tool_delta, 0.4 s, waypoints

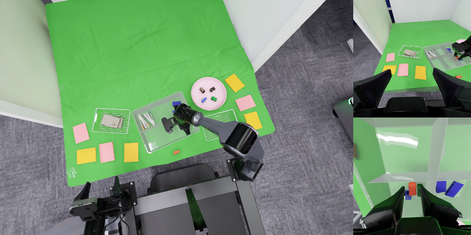R 29 845 163, 2 100 -1, -39 1 92, 36. L -283 632 -107, -18 51 84, 98 3 19, 100. Camera 884, 0 97 22, 100 0 0

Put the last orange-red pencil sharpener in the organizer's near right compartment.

R502502496499501500501 L500500500
